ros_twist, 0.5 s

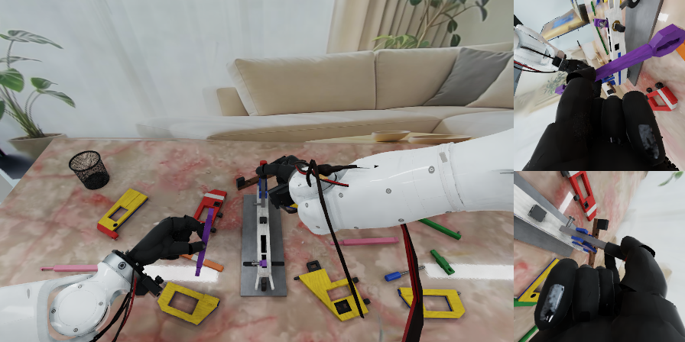R 557 -30 198, 52 85 -7, -56 40 73, 20, tips 3 -141 187, 11 -161 183, -26 -133 97, -14 -131 88, 7 -125 77. L 391 94 167, -2 -99 -10, 96 1 -29, 8, tips -33 141 188, -29 142 179, -41 124 94, -31 126 85, -12 122 85. Camera 96 -12 689, 68 -1 -73, 0 -100 1

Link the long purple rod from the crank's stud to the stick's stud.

right_twist: {linear: {x: 0.000, y: 0.000, z: 0.000}, angular: {x: 0.00, y: 0.00, z: 0.00}}
right_gripper: {position: 0.023}
right_thumb: {thumb_x: 0.000, thumb_y: 0.000, thumb_z: 0.000}
right_index: {index_x: 0.000, index_y: 0.000, index_z: 0.000}
right_middle: {middle_x: 0.000, middle_y: 0.000, middle_z: 0.000}
right_ring: {ring_x: 0.000, ring_y: 0.000, ring_z: 0.000}
right_little: {little_x: 0.000, little_y: 0.000, little_z: 0.000}
left_twist: {linear: {x: 0.022, y: -0.125, z: 0.041}, angular: {x: -0.39, y: 0.15, z: 0.15}}
left_gripper: {position: 0.000}
left_thumb: {thumb_x: 0.000, thumb_y: 0.000, thumb_z: 0.000}
left_index: {index_x: 0.000, index_y: 0.000, index_z: 0.000}
left_middle: {middle_x: 0.000, middle_y: 0.000, middle_z: 0.000}
left_ring: {ring_x: 0.000, ring_y: 0.000, ring_z: 0.000}
left_little: {little_x: 0.000, little_y: 0.000, little_z: 0.000}
